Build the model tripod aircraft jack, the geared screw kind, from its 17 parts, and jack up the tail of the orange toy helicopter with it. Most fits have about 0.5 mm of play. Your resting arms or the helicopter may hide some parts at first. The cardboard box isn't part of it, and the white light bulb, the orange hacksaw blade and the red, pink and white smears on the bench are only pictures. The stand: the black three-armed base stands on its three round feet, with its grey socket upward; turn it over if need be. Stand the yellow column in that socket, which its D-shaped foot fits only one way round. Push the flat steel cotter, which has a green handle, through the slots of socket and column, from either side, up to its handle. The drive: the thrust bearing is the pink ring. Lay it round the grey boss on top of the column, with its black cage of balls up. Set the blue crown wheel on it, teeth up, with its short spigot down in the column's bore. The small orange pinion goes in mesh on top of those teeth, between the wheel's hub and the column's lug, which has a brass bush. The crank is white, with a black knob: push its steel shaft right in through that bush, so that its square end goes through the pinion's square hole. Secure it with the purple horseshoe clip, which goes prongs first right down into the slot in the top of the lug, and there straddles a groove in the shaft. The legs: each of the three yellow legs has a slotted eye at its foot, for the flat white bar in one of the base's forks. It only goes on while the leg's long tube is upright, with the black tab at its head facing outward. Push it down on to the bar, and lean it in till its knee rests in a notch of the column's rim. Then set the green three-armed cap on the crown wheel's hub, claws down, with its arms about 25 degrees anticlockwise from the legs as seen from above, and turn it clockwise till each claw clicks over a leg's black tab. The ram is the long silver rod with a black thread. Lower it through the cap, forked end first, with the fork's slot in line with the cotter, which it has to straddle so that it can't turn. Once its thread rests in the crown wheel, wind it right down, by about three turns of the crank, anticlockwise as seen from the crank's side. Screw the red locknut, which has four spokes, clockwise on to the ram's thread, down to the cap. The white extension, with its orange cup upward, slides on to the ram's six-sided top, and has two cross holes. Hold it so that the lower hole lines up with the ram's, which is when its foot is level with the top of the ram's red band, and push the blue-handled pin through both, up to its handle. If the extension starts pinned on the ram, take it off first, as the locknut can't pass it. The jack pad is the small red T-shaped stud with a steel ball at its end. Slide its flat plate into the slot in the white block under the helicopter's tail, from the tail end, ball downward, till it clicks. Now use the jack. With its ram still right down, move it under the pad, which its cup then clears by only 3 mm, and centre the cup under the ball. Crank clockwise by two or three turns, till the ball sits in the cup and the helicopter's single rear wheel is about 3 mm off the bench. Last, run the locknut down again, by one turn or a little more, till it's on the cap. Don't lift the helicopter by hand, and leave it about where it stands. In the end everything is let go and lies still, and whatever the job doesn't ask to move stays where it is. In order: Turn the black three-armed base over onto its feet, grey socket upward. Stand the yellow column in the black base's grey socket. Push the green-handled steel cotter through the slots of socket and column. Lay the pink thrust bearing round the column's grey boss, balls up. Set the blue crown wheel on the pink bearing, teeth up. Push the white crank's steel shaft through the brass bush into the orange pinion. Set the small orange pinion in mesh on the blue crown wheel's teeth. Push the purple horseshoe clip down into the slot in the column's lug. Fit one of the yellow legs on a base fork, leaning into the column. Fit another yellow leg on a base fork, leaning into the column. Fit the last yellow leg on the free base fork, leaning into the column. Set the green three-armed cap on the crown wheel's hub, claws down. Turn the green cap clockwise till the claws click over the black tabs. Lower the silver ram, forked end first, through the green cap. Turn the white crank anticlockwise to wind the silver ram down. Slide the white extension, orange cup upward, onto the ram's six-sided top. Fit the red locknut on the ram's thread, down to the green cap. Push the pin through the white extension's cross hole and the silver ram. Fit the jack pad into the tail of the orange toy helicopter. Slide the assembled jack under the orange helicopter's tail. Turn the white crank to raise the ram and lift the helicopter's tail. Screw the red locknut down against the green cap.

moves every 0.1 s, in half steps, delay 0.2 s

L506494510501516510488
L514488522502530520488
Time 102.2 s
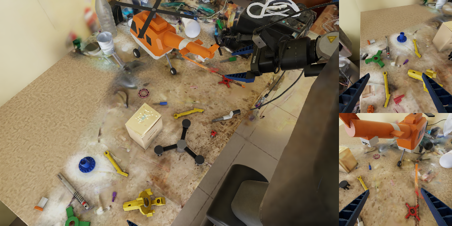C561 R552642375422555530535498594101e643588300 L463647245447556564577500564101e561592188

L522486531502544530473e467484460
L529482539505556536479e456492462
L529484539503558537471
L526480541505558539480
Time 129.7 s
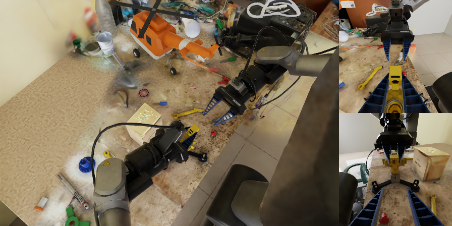C561 R533661330426526438436500577046e623601339 L519654319574527562565499424021e483596225

L500506500
L500506500
L500504500
hold
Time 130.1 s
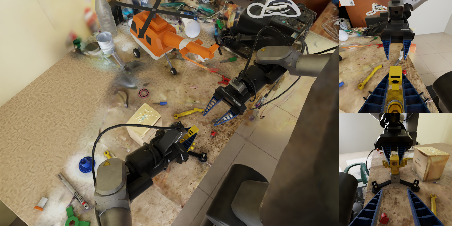C561 R533661330426526438436500577046e623601339 L519656319574527562565499424021e484596226

hold
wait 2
R521500527508506488495 L500500500501500499514
R541500552516510473495 L500500500500500500514
R569500583524514458486 L489496491500500500512
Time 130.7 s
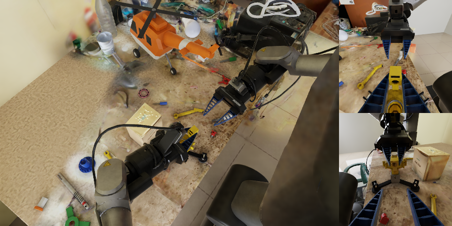C561 R533661330426526438436500577046e623601339 L519656319574527562565499424021e484596227

R582498598529518448489 L476490482
R584498607532518445493 L452482457500492500500
R583498606530516444500 L437478438500484503500
R571504613530516444500 L428476419500474503500
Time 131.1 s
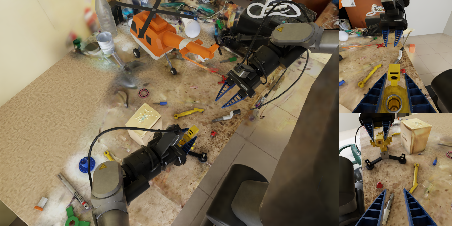C561 R547662349434560455448507585032e637585347 L516655316574526562565499424033e483595223

R562510619532516445500 L429470414503468500500
R548516620531514448500e462464563 L441476424501472499500
R535518624528514451500e443494556 L457482445500480500500
R522524627526514451500 L477488475500490500500e518496466
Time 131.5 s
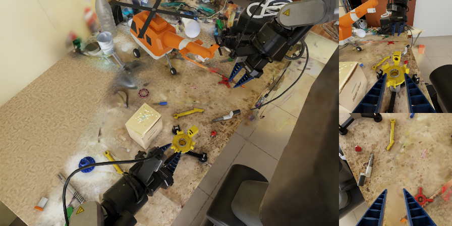C561 R562664373461590479464506593031e638569361 L502650301561526575577500437033e483590204

R513528630527514452500 L492496491e512504487
R505528629527514455500
R505528626525516453500
R500522599519514464500
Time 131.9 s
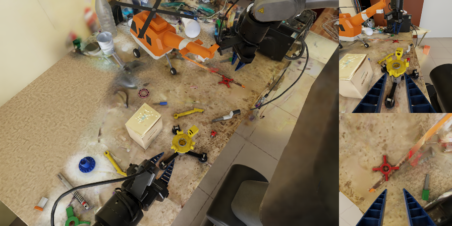C561 R569670396492600498474500597031e626571370 L498648295556526579582499442033e485588197

R494516572514510474500
R498508534506504486500
R493502507
hold
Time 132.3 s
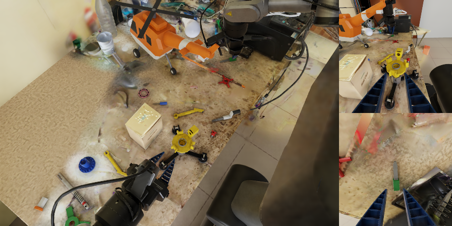C561 R571675418520597513483491598031e604579374 L498648295556526579581500442033e485588197

hold
hold
hold
hold
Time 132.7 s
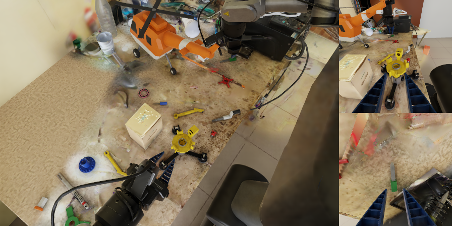C561 R570675419521597513483490598031e601580374 L498648295556526579581500442033e485588197

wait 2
R503518500499498499500
R505536503499496499500
R505538503
R504528502
R503520503
R501516504
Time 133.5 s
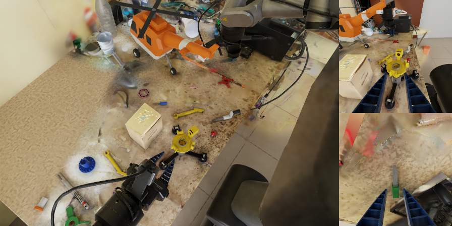C561 R571681419522597512481492598031e599582373 L498648295556526579581500442033e485588197

R500508503500500500469
R499504501500500500469
R499500501500498500483
R499500501500498500487
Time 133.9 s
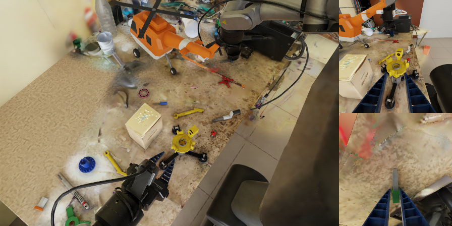C561 R572683419522597512481492598016e598583372 L498648295556526579581500442033e485588197

R499500501500500500487
R499500501501500501487
hold
hold
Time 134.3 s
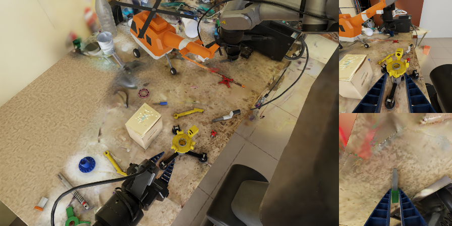C561 R572683419522597512481492598014e597583372 L498648295556526579581500442033e485588197

R504500502
hold
hold
hold
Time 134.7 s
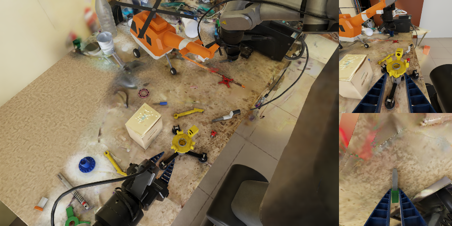C561 R572683419522597513480492598014e598583372 L498648295556526579581500442033e485588197

hold
L504484526493504504500
L510468550484508506500
L516444582478514511496
L520436598471518515500
L512452580461516516500
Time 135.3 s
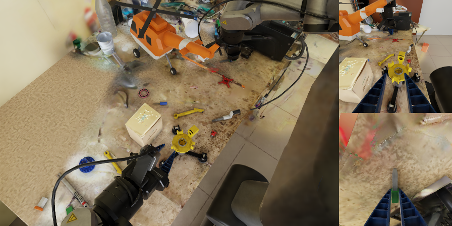C561 R572683419522597513481492598014e598583372 L499644302558534574580495440033e480583201

L503480551450510513500
L494516508451486506500e466446549
L491532487462464502500e486464502
L499538474478448496500
